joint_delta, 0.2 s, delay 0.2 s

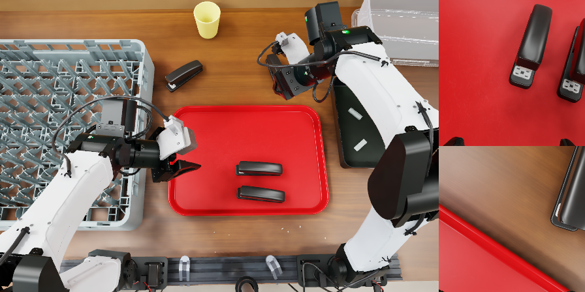R joints 9 114 93 -53 -12 -20, 432 -139 129, 23 27 -94, 52 -85 -12, 57. L joints -5 81 44 -36 51 60, 248 88 138, 10 -80 -59, -96 -23 15, 47. Camera 64 30 785, 31 0 -95, -2 -100 0

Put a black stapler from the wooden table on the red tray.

R498604674421578573501 L505562496646546483501
